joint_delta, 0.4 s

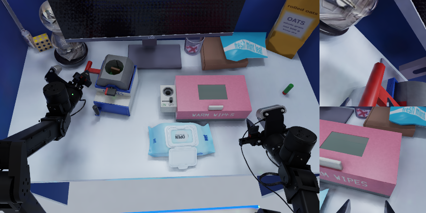R joints -11 46 29 -10 -20 -10, 307 -310 157, 87 15 -47, 17 -99 -1, 35. L joints -1 107 56 35 9 -51, 526 244 118, 93 -22 -30, 10 -62 78, 37. Camera 7 20 851, 46 -5 -89, -6 -100 2

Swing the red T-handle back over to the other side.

R500500500500500500499 L485444529410482553485
